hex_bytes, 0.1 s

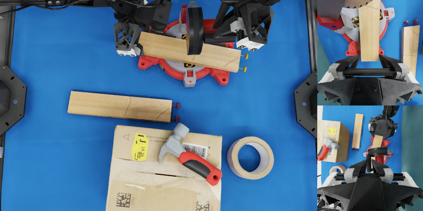R 135 548 294, -47 88 -3, -4 1 100, 13. L -36 721 350, 34 94 -7, -21 0 -98, 67. Camera 784, 1 97 23, 100 -1 0

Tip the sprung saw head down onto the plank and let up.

800800800800800800D19800800800800800800000
